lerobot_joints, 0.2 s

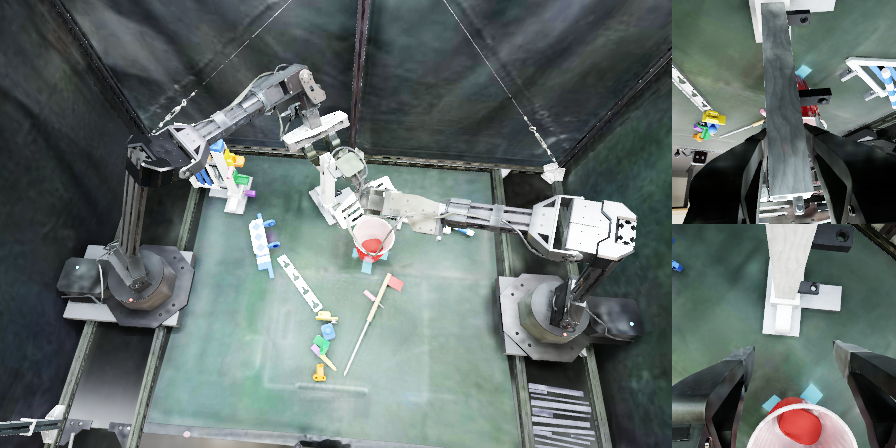R joints -17 13 7 -27 39 47, 215 8 140, 42 38 -82, 68 -73 1, 60. L joints 46 32 -32 -29 95 -79, 277 64 190, -41 -29 -87, 57 -82 1, 25. Camera -229 14 984, 42 2 -91, 8 -100 1
{"right_j1.pos": -16.7, "right_j2.pos": 12.7, "right_j3.pos": 7.0, "right_j4.pos": -27.4, "right_j5.pos": 39.3, "right_j6.pos": 47.4, "right_grip.pos": 99, "left_j1.pos": 45.8, "left_j2.pos": 31.9, "left_j3.pos": -31.7, "left_j4.pos": -29.4, "left_j5.pos": 95.0, "left_j6.pos": -79.3, "left_grip.pos": 41}

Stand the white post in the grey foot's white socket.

{"right_j1.pos": -16.7, "right_j2.pos": 12.7, "right_j3.pos": 7.0, "right_j4.pos": -27.4, "right_j5.pos": 39.3, "right_j6.pos": 47.4, "right_grip.pos": 99, "left_j1.pos": 45.8, "left_j2.pos": 31.8, "left_j3.pos": -31.5, "left_j4.pos": -29.4, "left_j5.pos": 94.9, "left_j6.pos": -79.2, "left_grip.pos": 63}
